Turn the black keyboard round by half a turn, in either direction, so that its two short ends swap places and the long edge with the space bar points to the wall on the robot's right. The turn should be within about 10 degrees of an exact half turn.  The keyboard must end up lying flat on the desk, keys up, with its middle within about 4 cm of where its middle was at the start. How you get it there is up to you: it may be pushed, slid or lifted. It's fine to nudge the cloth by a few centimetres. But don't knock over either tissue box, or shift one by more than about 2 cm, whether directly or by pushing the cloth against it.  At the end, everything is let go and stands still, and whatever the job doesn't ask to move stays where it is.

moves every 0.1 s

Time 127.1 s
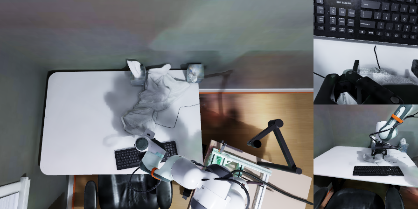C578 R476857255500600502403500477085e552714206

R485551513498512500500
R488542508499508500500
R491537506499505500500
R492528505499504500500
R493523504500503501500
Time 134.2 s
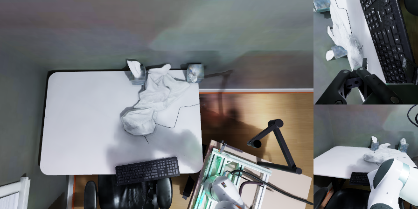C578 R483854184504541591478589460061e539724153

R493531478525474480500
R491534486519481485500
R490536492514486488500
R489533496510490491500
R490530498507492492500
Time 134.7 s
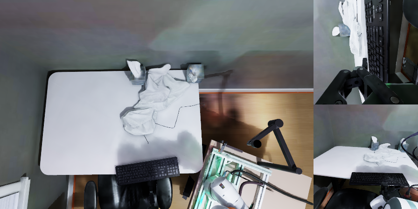C578 R484867179489524597497597476061e532740140

R489520505505495494500
R489511511503496495500
R488503523502497496500
R487499533501497496500
R488499539500498496500
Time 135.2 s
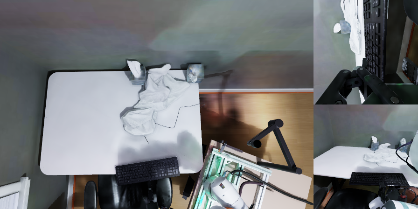C578 R481870185488519597499598480061e529745140

R491501542499498495500
R494502535499497495500
R497501526498497495500
R499498516498497496500
R500496509498497496500
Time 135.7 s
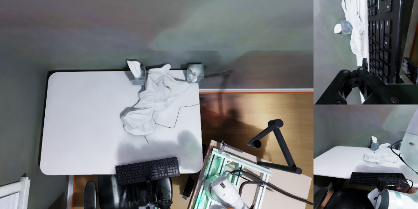C578 R479870196489518598499598481061e527745144

R501496505498497496500
R501497503497497496500
R501497503497497496500
R501497503497497496500
R501497503497497496500
R501497503497497496500
R502497503498497496500
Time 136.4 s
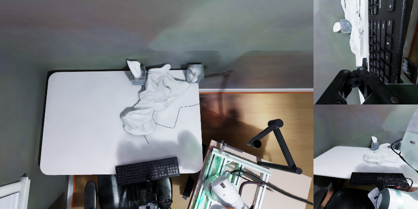C578 R479870197487520597501598480061e527744144

R501497502498498497500
R501498501
hold
hold
R500502498
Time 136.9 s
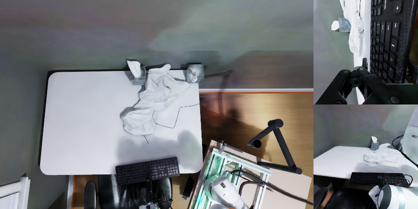C578 R479869198486522597503598479061e528741146

R500502498
R499502499
hold
hold
hold
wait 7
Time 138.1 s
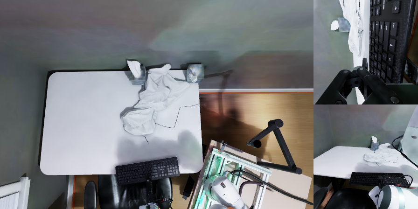C578 R479870197486522597503598478061e528742146

hold
hold
hold
hold
hold
hold
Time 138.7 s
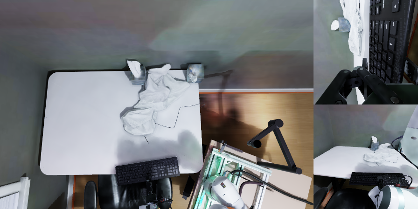C578 R479870197486521597503598479061e528742145

hold
hold
R501496498500500500460
R501493496500500500460
R502490495500500500460
R502488495500500500460
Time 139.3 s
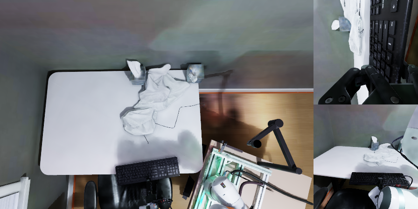C578 R479870197486521597503598479034e528742145

R502486496500501500461
R502484497500501500471
R502484499500501500480
R502487499499501500486
R503485499499501500487
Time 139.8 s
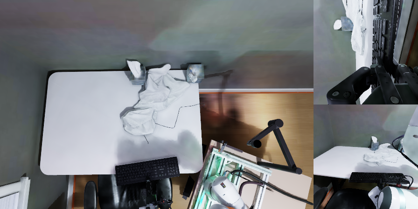C578 R478867196486520597503598481013e528741146

R503480500499501499487
R503472501498501499487
R503465502
R504455504
R505445507
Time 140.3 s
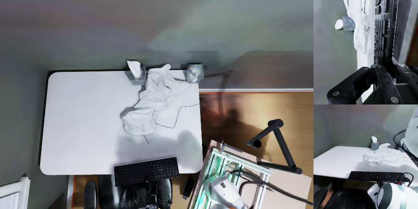C578 R477862196486520597502598480012e530737147

R507452508
R508462508
R509473507
R509481506
R507484505
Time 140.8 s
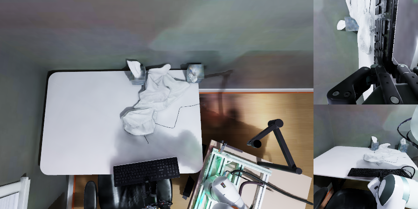C578 R477855197486522597502598478012e534731149

R506485504
R504485503
R503487502
R502490500
R502495499
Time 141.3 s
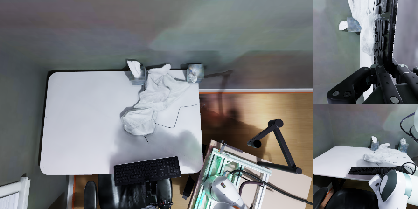C578 R478851198487522597503598479012e536728150

R501499498
R501502499
R500503500
R500503500
R499503501
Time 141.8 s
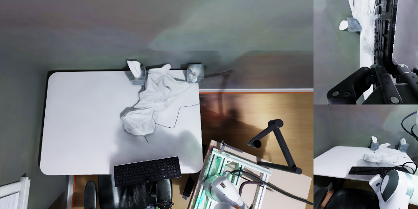C578 R479851198486522597503598479012e537727150

R499503500
R499503500
R498503500
R498503499
R498502499
R498502499
R498501499
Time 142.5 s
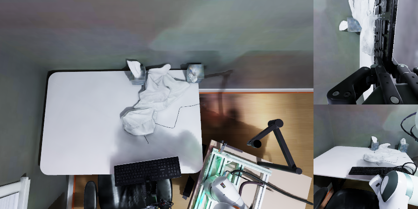C578 R479851198487521597504598479012e536727150

hold
hold
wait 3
R500489502496502500490
R499479502490505499490
R497470505486513499490
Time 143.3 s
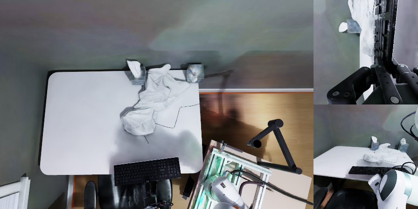C578 R479850198490523597502597477012e537726151

R495463508483521498490
R493463511481528500490
R490466513482532501490
R490472515485534502490
R489477515487534502490
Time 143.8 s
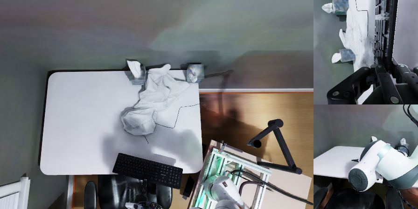C578 R478838202526542587487591460012e539720161

R489485515489534503490
R488490515491535503490
R487495517493535503490
R485499518495535503490
R485500520496535503490
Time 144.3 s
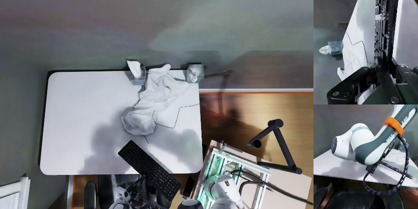C578 R478833206556552564466585460012e534723167

R485500521497536504490
R486500522498537505490
R486499523500538505490
R487499524501538505490
R488499525502538504490
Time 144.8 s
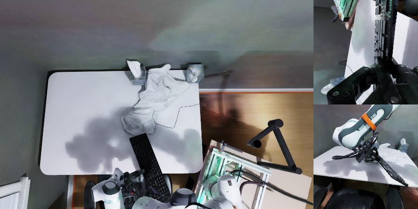C578 R477832213576558529448582475012e526732176

R489501526503538503490
R490501527504538502490
R491503528504538501490
R491504528504539500490
R492506528504539499490
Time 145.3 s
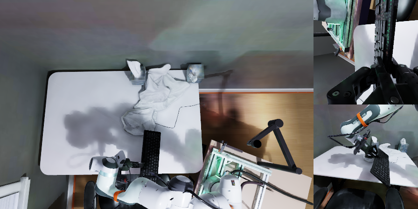C578 R477832220580559491441580502012e521741189

R493508529504539499490
R495510529504539498490
R497510529504539498490
R497512527504540497490
R498513524503540496490
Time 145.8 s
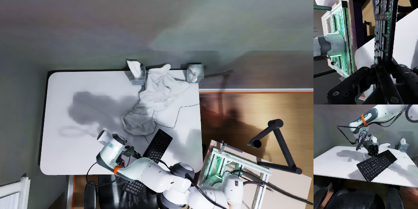C578 R476836228565558452450581531012e522749205

R498517521502540496490
R498522518502540496490
R499527516501541496490
R500531514501541496490
R501531512501539496490
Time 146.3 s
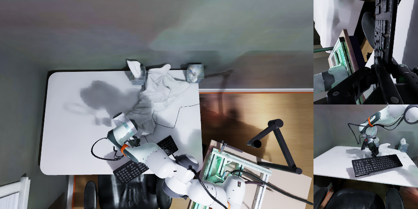C578 R475842232542556428468583546012e525750214

R502530511500537496490
R503525508501531496490
R503520505501525496490
R503514504502517496490
R502510502502512497490
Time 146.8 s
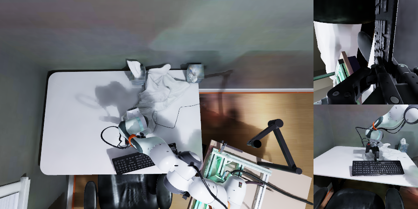C578 R476853234519553417485585551012e528750218

R502507503502509497490
R501507504502507498490
R501505504502507498490
R501504505502506498490
R501504505502506498490
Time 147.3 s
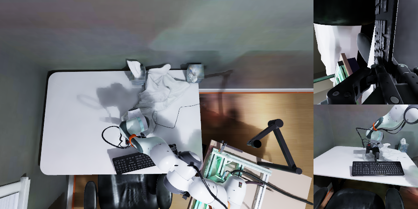C578 R476855234517553417487585551012e528750218

R501503505502506498490
R501503506502506498490
R501503506502506497490
R502501505502506498490
R502499503501504499490
R501497501
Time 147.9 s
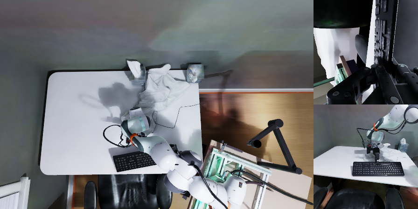C578 R476857235515554417491584553012e528750219

R500496499
R499496498
R499497499
R500499499
hold
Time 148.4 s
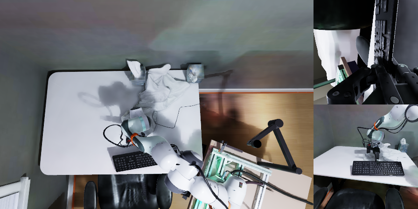C578 R476855235513554417491584553012e529748219

R502502501
R502502501
R501502501
R501502501
R501502501
R501504502503499500514
R501506502505499500509
R501509503510499501528
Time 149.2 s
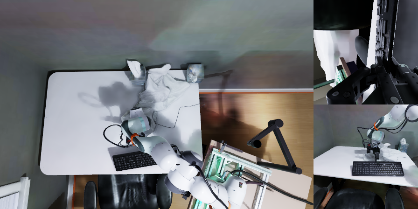C578 R475856235513555417491584554013e529748219

R502512504515499502526
R502517505519499503530
R504519505521498503521
R505519507520498503512
R506519510519498503500
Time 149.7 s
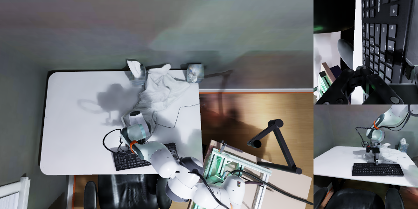C578 R473862237510572431490570571053e529741211

R507516511516498502500
R507513511513497502500
R507509513509497501500
R506506515506497501500
R505504519504497500500
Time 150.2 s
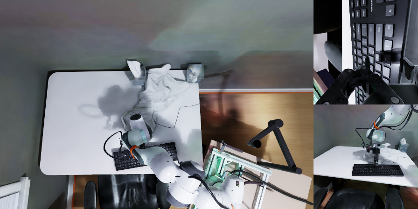C578 R473865239509579439489561578053e529738207

R504503523503497500500
R503503525503497500500
R500503527502496500500
R499498526502496500500
R499493524501495500500
